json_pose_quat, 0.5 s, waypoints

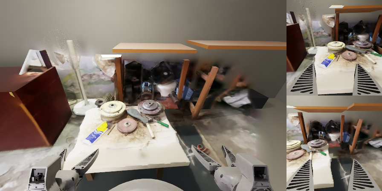R 345 -255 235, 95 1 -32, 0 -100 -1, 119. L 335 273 221, 93 3 -37, 2 -100 -2, 119. Base. Camera 37 26 665, 87 -1 -50, 0 -100 1
{"right": {"position": [0.345, -0.255, 0.235], "rotation": [0.006, -0.813, 0.001, -0.582], "gripper": 0.119}, "left": {"position": [0.335, 0.273, 0.221], "rotation": [0.016, -0.827, -0.004, -0.562], "gripper": 0.119}, "base": [0.000, 0.000, 0.000]}

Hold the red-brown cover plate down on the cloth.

{"right": {"position": [0.344, -0.255, 0.235]}, "base": [0.025, -0.001, -0.003]}
